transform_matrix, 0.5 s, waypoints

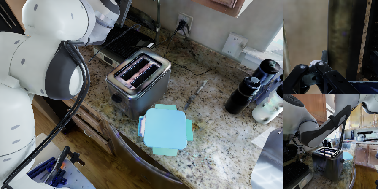R 789 318 266, 80 4 -60, -60 -1 -80, 64. Camera 159 -279 790, 44 36 -82, 63 -78 0
matrix: 0.034 -0.604 0.796 0.789 -0.999 -0.008 0.037 0.318 -0.016 -0.797 -0.604 0.266; gripper: 0.064

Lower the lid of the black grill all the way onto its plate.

matrix: 0.034 -0.677 0.735 0.712 -0.999 -0.011 0.036 0.316 -0.017 -0.736 -0.677 0.248; gripper: 0.054
